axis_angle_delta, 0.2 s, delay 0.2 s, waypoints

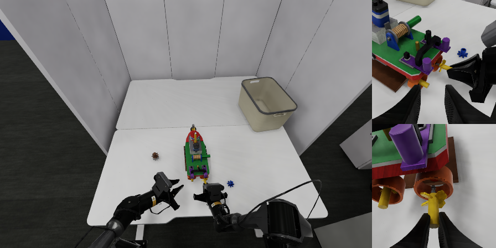R 259 -19 81, 85 20 -50, 8 -97 -25, 10. L 226 111 200, 52 -72 -46, -82 -58 -1, 26. Camera -45 70 929, 65 0 -76, -3 -100 -3

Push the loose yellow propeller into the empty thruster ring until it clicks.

right position: 0.3 -0.1 0.1; rotation: -0.40 -0.92 0.01 0.6; gripper: 0.0
left rotation: 0.52 -0.85 0.07 0.2; gripper: 2.6
